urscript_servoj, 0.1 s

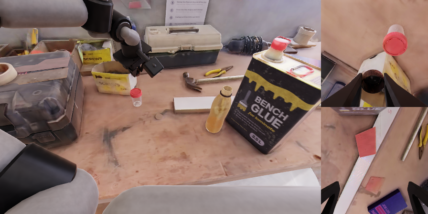R joints 3 155 4 -83 76 -63 -87, 472 -389 321, 9 20 -98, 86 49 18, 89. L joints 31 142 70 -122 30 2 -62, 533 142 135, 30 -1 -95, -69 69 -22, 29. Torso joints 536. Base. Camera 64 59 439, 70 0 -71, 0 -100 0
servoj([0.0605, 2.7022, 0.0699, -1.4549, 1.3348, -1.0944, -1.5259]) # right
rq_move(3) # right
servoj([0.5401, 2.4756, 1.2287, -2.1230, 0.5312, 0.0369, -1.0750]) # left
rq_move(174) # left
set_torso([0.536])
set_base([0.000, 0.000, 0.0000])

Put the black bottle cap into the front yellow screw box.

servoj([0.5278, 2.4709, 1.1959, -2.0868, 0.4307, -0.0927, -1.0750]) # left
rq_move(255) # left
set_base([0.000, 0.000, -0.0003])
